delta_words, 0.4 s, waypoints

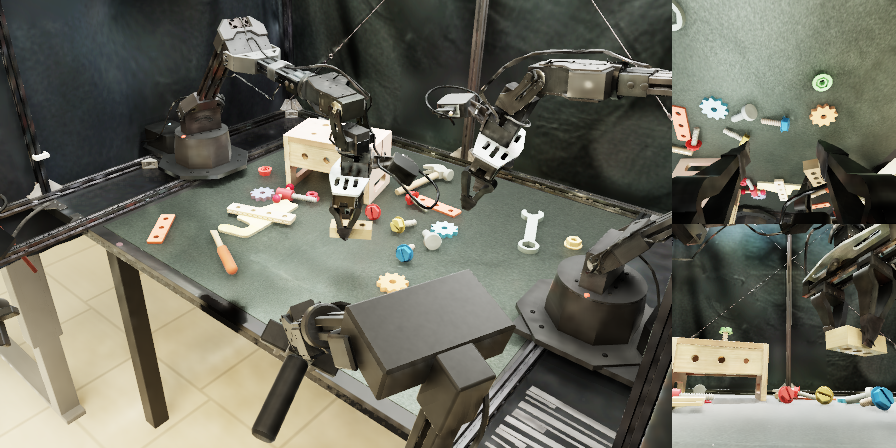R 218 438 854, -31 93 20, -49 3 -87, 57. L 13 521 894, 1 100 -1, 12 1 99, 29. Camera 604, 0 50 87, 100 1 0

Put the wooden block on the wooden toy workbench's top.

R right 0 open 1 L left 33 up 63 away 133 ccw 16 close 14
